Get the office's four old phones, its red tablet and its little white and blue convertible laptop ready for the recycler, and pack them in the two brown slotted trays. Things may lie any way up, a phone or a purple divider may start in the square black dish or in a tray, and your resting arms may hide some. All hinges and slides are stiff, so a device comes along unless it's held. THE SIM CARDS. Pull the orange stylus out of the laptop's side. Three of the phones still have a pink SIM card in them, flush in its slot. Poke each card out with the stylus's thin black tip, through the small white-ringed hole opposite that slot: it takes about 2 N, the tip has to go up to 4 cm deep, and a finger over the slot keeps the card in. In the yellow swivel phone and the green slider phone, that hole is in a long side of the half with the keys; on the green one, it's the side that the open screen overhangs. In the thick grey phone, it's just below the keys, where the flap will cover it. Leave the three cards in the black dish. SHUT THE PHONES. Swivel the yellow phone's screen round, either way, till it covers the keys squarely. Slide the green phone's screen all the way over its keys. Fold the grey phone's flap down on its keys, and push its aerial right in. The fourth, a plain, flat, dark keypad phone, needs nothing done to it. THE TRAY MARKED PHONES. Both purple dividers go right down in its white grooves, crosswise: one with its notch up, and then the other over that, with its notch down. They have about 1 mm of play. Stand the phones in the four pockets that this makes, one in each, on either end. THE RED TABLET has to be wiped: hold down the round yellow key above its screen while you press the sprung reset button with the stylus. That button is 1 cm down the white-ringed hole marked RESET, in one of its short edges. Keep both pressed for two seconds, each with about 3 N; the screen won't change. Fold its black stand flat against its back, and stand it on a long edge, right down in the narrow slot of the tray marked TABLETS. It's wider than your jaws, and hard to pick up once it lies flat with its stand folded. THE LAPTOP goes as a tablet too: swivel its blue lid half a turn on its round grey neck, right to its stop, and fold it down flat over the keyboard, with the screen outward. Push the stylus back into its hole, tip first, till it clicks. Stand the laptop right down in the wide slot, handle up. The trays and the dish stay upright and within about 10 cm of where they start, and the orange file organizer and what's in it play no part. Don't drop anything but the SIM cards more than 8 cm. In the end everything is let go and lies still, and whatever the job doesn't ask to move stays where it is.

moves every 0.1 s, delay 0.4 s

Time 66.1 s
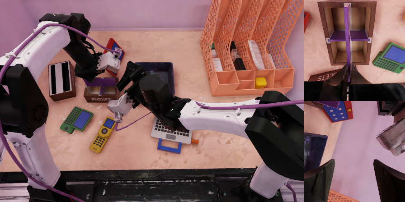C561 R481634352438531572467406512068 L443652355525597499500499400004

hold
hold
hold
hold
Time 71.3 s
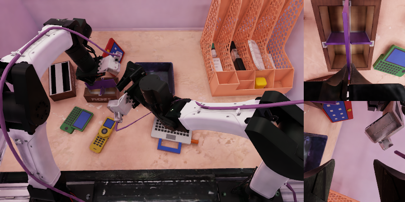C561 R481634352438531572467406512068 L442658355525597496501496400004

L502523498
L502520499
L502518498
L501518498
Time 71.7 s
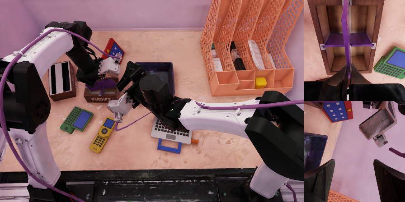C561 R481634352438531572467406512068 L442661355525597496501496400004

L501518498
L501516498
L501515498
L501515498
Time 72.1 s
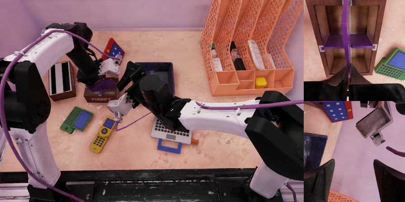C561 R481634352438531572467406512068 L442662355525597496501495400004

L501512499
L501509499499500500497
L501506499
L501506499
L501509499
L501512499
L501514499
L502517499498501500497
L502517499
L501516499
L501516499
L501516499
L501516499
L501516499
L501516499
L501516499
L500502495
L498488492496500501497
L498483492496500501497
L498478493497500500497
L499476498500500500497
L500476503502500500497
L502474501504501500497
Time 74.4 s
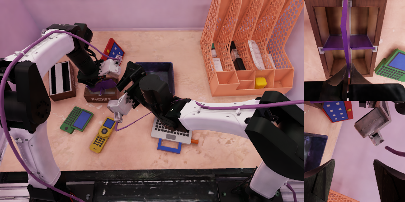C561 R481634352438531572467406512068 L442662355525597495501495400004

L502473497505501500497
L501478496505501500497
L501478496505500500497
L501479496504500500497
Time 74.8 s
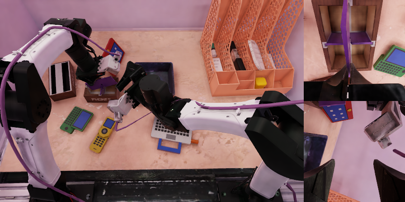C561 R481634352438531572467406512068 L442658356525597495501495400004

L500482496503500500497
L500484496503500500497
L500484496503500500497
L500485496
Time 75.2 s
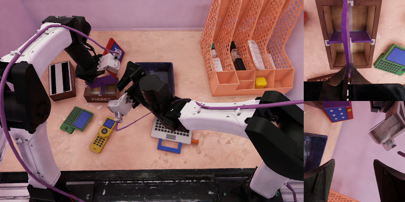C561 R481634352438531572467406512068 L442656356525597497501496400004

L500489496
L499497496
L499503497
L499505498
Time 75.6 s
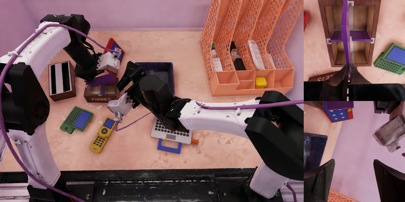C561 R481634352438531572467406512068 L442653356526597499500499400004

L499504500
L499503501
L499503501
L499503501
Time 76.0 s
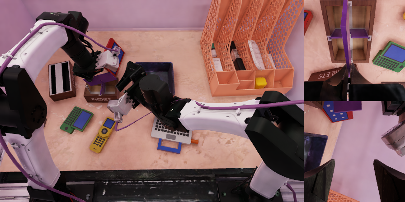C561 R481634352438531572467406512068 L442651355526597500500500400004

L499503501
L499503501
L500503501
L500503501
L500503501
L500503501
L500503500
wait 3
L493501501502496515497
L487502501504493530497
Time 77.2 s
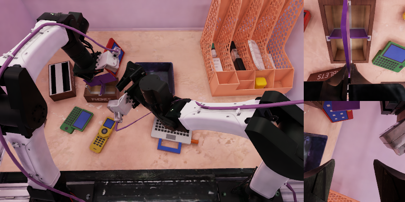C561 R481634352438531572467406512068 L442651355525597499500499400004

L493504501505497535497
L500506502505502533497
L497505504504502523497
R495493500502498502500 L496505503502502514497
R492485501504497505500 L499504502501502508497
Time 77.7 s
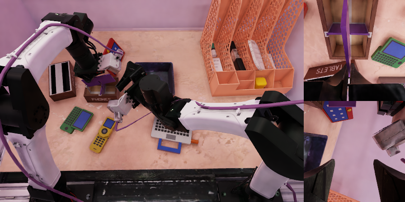C561 R481634352438531572467406512068 L441652355512599500502500400004

R492485501504498505500 L502503501500502504497
R496492501503499502500
R499497501
hold
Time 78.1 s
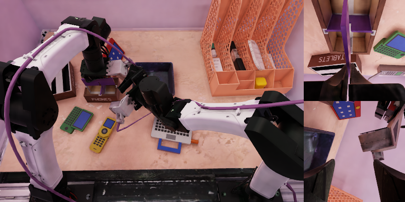C561 R483636352441535573464408515068 L441653355490599503502503400004

R501502501
R502504501
R501504501
R501505500
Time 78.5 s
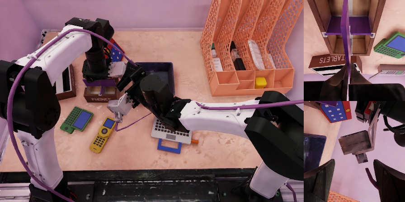C561 R481633352438529572468406510068 L441653355488599503500503400004

R501505500
R502506500
R502506500
R502505500
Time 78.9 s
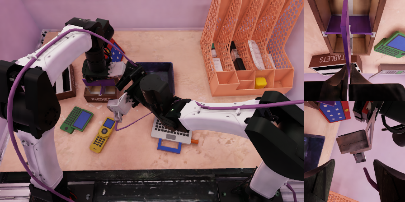C561 R481632352437529573468406510068 L441653355487599503500503400004

R502505500
R501504500
R501503500
R501502500
R501502500
R501502500
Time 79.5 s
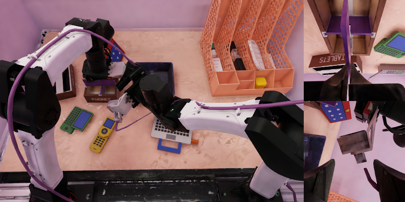C561 R481633352438530572467406510068 L441653355487599503500503400004

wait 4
L500503501
L500505501499500500497
L500508501498500501497
L500510501497500501497
L500507501
L501506501
L502509501
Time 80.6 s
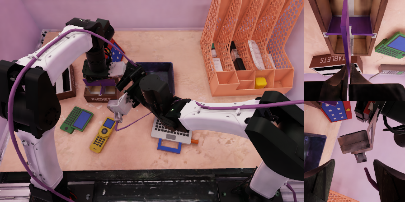C561 R481633352438530573467406511068 L441654355487599503500503400004

L502512501
L501513501
L501516500
L502519500
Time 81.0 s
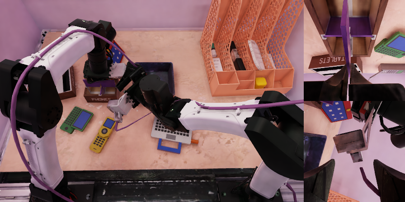C561 R481633352438530573467406511068 L441654355485599502500502400004

L502520500
L500500500500500500497
hold
hold
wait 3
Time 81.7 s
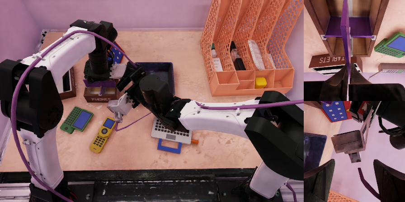C561 R481633352438530573467406511068 L441655355484599503500503400004

L500503501
L500505500498499498497
L500508500497499497497
L500511500497499497497
L500511500497499497497
L500514500497499497497
L500516500497499497497
L500518500497499497497
L500521500497499497497
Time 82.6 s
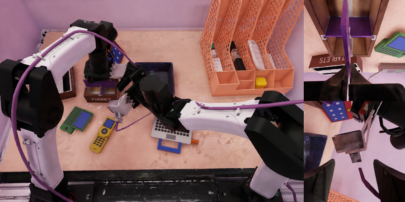C561 R481634352438530573467406511068 L441655355484599502500502400004

L500524500497499497497
L500526500497499497497
L500500500500500500497
hold
L500500500
hold
L500495499501500498497
L500490498502499495497
L500490498502499495497
L500491498502499495497
L500491498502500496497
L500490498502500497497
L500490498502500497497
L500490498502500497497
L500490498502500497497
L500490499502500498497
L500493499
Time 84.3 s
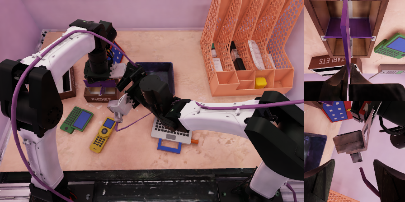C561 R481633352438530573467406511068 L442655355485599502500502400004

L498498499
L497502499
L497502499
L497502499
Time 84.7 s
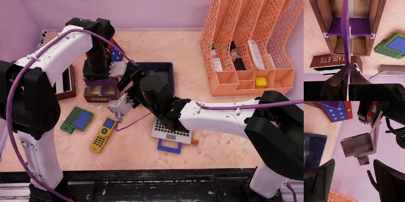C561 R481633352438530573467406511068 L442652355489599505500505400004

L497502499
L497502499
L498502499
L498502500
L498502500
L499502500
L499502499
L499502499
hold
L500502499
L500502499
L500502499
L499505499
L499508498497500500497
L499508499
L499506500
L500504500
L500502500
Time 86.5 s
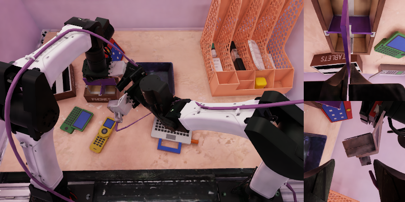C561 R481633352438530573467406511068 L442652355488599505500505400004

L501502500
L501502500
L501502500
L501502500
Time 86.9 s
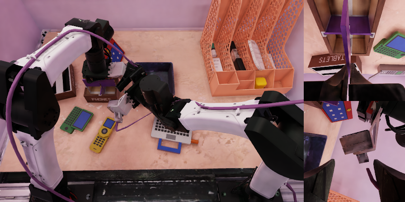C561 R481633352438530573467406511068 L441653355488599503501503400004

hold
hold
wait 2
L502500501
L503500501
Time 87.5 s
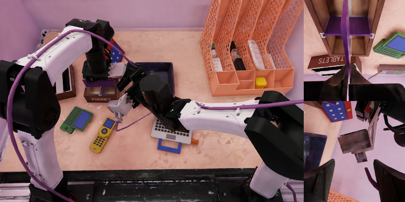C561 R481633352438530573467406511068 L441654355488599503500503400004

L503500501
L503500501
L503499501
L503499501
L503500501
L503500501
L503499501
L502499501
L502499501
L501498500
L501498500
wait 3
L501501501
L501504501499500500497
L501506501
L501507501
L500507500
L500506500
L500508501499500501497
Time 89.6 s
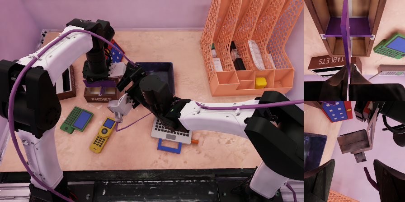C561 R481633352438530573467406511068 L441654355488599502500502400004

L500511501
L500513501
L499516501
L499518501
L499520501
L499522500
L499525500
L499526500
L500500500500500500497
L500500500
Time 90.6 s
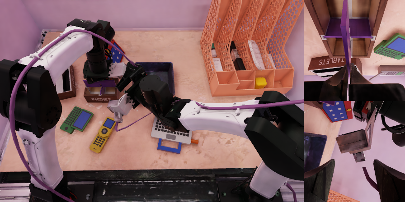C561 R481633352438530573467406511068 L441655355488599502500502400004

hold
hold
hold
hold
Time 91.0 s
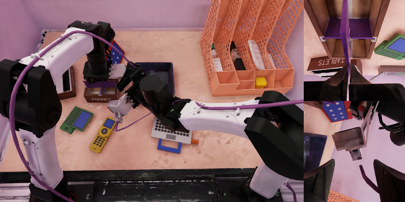C561 R481633352438530573467406511068 L441656355487599502500502400004

L497494502501499502497
L494487503502499504497
L497487502503499505497
L500491501503500505497
L501495500503500504497
L501496499502500503497
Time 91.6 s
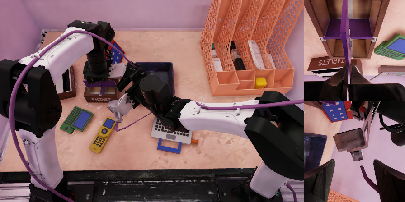C561 R481633352438530573467406511068 L441655355487599502500502400004

L499496500502499503497
L497496500502499503497
L496496500502499503497
L496496500502499502497
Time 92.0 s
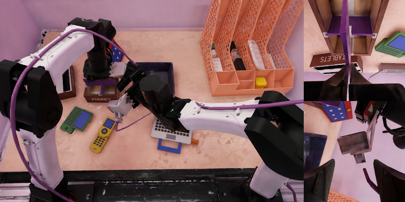C561 R481633352438530573467406511068 L442653356485599503500503400004

L497497500
L497497500
L498497500
L499498500
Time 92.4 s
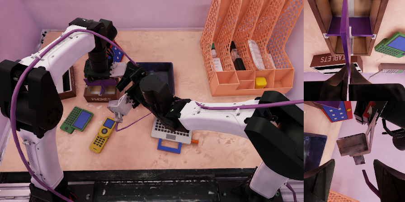C561 R481633352438530573467406511068 L442653355485599503500504400004

L500498499
hold
hold
L500497500
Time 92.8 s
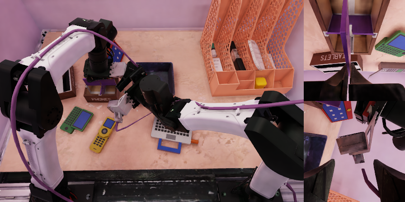C561 R481633352438530573467406511068 L441653356483599504501504400004

L500497501
L500497501
hold
hold
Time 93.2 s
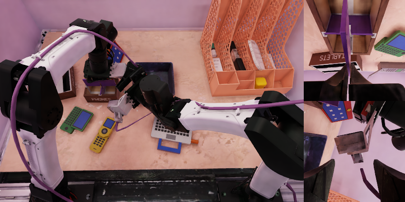C561 R481633352438530573467406511068 L441653355483598504501504400004

hold
hold
L500504500499500501497
L499506500498500501497
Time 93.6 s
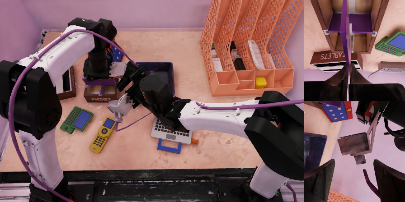C561 R481634352438530573467406511068 L441652355483598505501505400004

L499506500
L499506500
L500506500
L500506500
L500506500
L499506500
L500506500
L500505500
L500504500
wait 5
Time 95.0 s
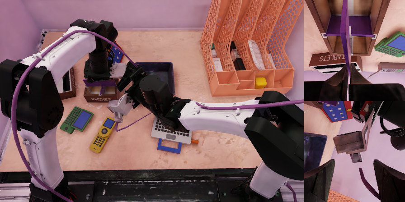C561 R481634352438530573467406511068 L441654355483598503501503400004

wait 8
L500501500
L500504500499500500497
L501506500498500501497
L501508500
L501508500
L500508500
L500510501
L501513501
L501515501
L501517501
